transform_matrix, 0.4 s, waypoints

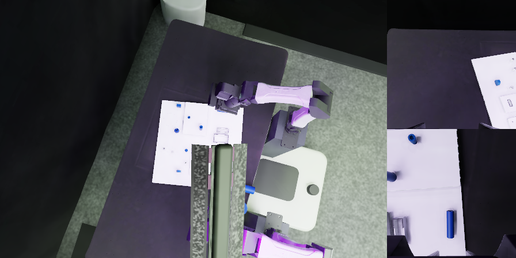R 305 -246 75, 32 1 -95, 9 -100 2, 37. L 334 245 212, 74 -2 -68, -3 -100 0, 73. Camera 382 144 1338, 5 -20 -98, -97 -25 1
right matrix: 0.943 0.087 0.321 0.305 0.088 -0.996 0.009 -0.246 0.320 0.020 -0.947 0.075; gripper: 0.037
left matrix: 0.677 -0.031 0.735 0.334 -0.022 -1.000 -0.022 0.245 0.735 -0.002 -0.678 0.212; gripper: 0.073

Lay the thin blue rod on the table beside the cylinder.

right matrix: 0.936 0.091 0.340 0.332 0.088 -0.996 0.024 -0.243 0.341 0.008 -0.940 0.023
left matrix: 0.678 -0.031 0.734 0.334 -0.022 -1.000 -0.022 0.245 0.734 -0.002 -0.679 0.212
